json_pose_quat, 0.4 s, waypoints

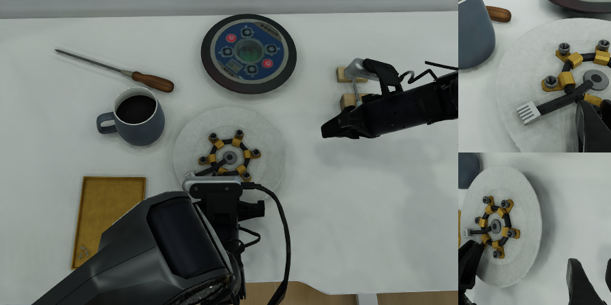R 389 -184 88, 15 64 -76, 27 -76 -59, 26. L 316 20 55, 89 -3 -46, -4 -100 0, 12. Camera 8 34 863, 41 -4 -91, -5 -100 2
{"right": {"position": [0.389, -0.184, 0.088], "rotation": [0.328, -0.931, -0.103, -0.120], "gripper": 0.026}, "left": {"position": [0.316, 0.020, 0.055], "rotation": [0.008, 0.855, -0.017, 0.518], "gripper": 0.012}}

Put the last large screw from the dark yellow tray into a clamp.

{"right": {"rotation": [0.327, -0.931, -0.104, -0.120]}, "left": {"position": [0.316, 0.020, 0.053], "rotation": [0.008, 0.856, -0.017, 0.517], "gripper": 0.027}}
